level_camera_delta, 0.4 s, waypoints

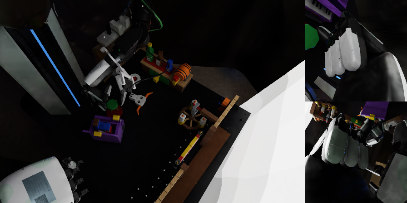R -202 452 64, -26 73 63, -94 -4 -35, 41, tips 38 105 71, 39 39 77, 24 75 5, 40 72 -8, 55 71 -20. L -134 613 320, 13 94 -32, -92 -1 -39, 34, tips 17 -102 81, 17 -41 83, 14 -73 18, 31 -74 7, 48 -74 -3. Camera 665, 0 88 48, 100 0 0

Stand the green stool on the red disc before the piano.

R500500500500500500506t500500500i500501500 L498507499501500500466t500500500i500500500m500500500
